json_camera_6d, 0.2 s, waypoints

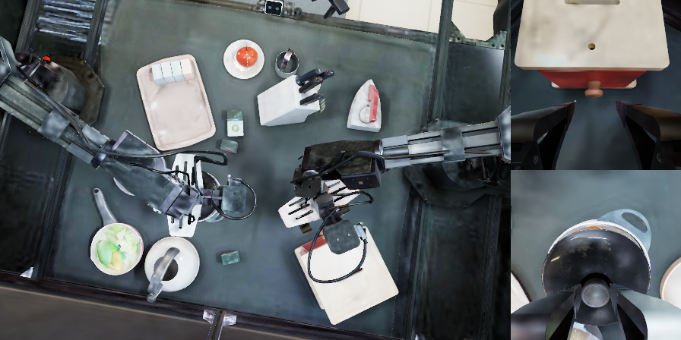R -133 53 696, -1 9 100, -8 99 -9, 26. L 139 113 689, 22 58 78, -91 42 -5, 44. Camera 785, 0 -10 -100
{"right": {"position": [-0.133, 0.053, 0.696], "rotation": [0.997, 0.082, 0.001, -0.081, 0.993, -0.089], "gripper": 0.026}, "left": {"position": [0.139, 0.113, 0.689], "rotation": [0.360, 0.697, -0.620, -0.906, 0.419, -0.054], "gripper": 0.044}}

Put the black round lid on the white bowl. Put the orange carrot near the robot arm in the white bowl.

{"right": {"position": [-0.129, 0.055, 0.690], "rotation": [0.997, 0.079, -0.020, -0.080, 0.992, -0.100], "gripper": 0.010}, "left": {"position": [0.145, 0.116, 0.691], "rotation": [0.350, 0.690, -0.633, -0.904, 0.426, -0.035], "gripper": 0.045}}
